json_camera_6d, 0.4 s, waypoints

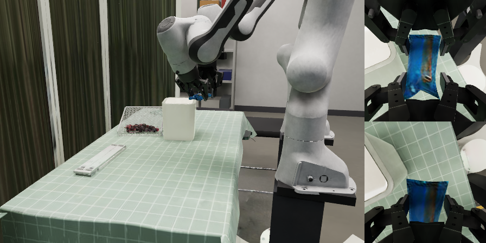R 97 -112 1258, 0 96 27, 83 15 -54, 52. L 62 -98 1212, 34 62 70, 83 15 -54, 51. Camera 446, 0 -96 -27
{"right": {"position": [0.097, -0.112, 1.258], "rotation": [0.558, -0.224, 0.799, 0.830, 0.148, -0.538], "gripper": 0.052}, "left": {"position": [0.062, -0.098, 1.212], "rotation": [0.440, -0.768, 0.465, 0.830, 0.149, -0.538], "gripper": 0.051}}

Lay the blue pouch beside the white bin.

{"right": {"position": [0.096, -0.113, 1.258], "rotation": [0.558, -0.224, 0.799, 0.830, 0.145, -0.539], "gripper": 0.076}, "left": {"position": [0.063, -0.097, 1.211], "rotation": [0.438, -0.769, 0.465, 0.829, 0.145, -0.540], "gripper": 0.040}}
